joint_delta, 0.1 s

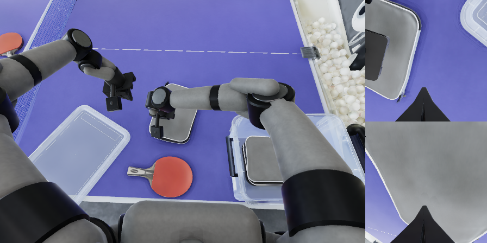R joints -68 -1 -91 -79 -37 5 -83, 407 72 74, 22 -37 -90, 25 92 -31, 0. L joints -80 46 -85 -70 -42 -64 -24, 417 222 174, -5 -24 -97, -10 97 -23, 0. Camera 49 12 775, 42 2 -91, 4 -100 0

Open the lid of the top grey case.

R436560512427566482528511 L500498500506506496496500
